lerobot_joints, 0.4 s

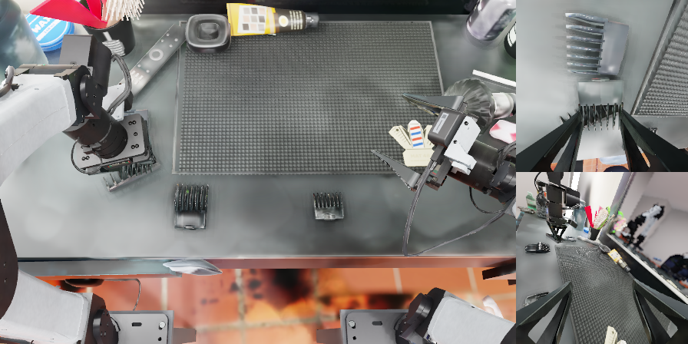R joints -29 77 29 -13 -78 -82, 275 -194 144, 56 81 -18, 80 -47 37, 85. L joints -1 95 53 -45 8 -12, 276 203 23, 5 -14 -99, 18 -97 14, 52. Camera 7 3 701, 34 -1 -94, -1 -100 1
{"right_j1.pos": -28.8, "right_j2.pos": 77.1, "right_j3.pos": 29.3, "right_j4.pos": -12.7, "right_j5.pos": -78.3, "right_j6.pos": -82.2, "right_grip.pos": 87, "left_j1.pos": -0.9, "left_j2.pos": 95.2, "left_j3.pos": 52.5, "left_j4.pos": -44.6, "left_j5.pos": 8.0, "left_j6.pos": -11.8, "left_grip.pos": 53}

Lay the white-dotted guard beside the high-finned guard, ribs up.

{"right_j1.pos": -28.8, "right_j2.pos": 77.1, "right_j3.pos": 29.3, "right_j4.pos": -12.7, "right_j5.pos": -78.3, "right_j6.pos": -82.2, "right_grip.pos": 88, "left_j1.pos": -1.1, "left_j2.pos": 93.1, "left_j3.pos": 61.7, "left_j4.pos": -55.1, "left_j5.pos": 7.9, "left_j6.pos": -11.9, "left_grip.pos": 43}
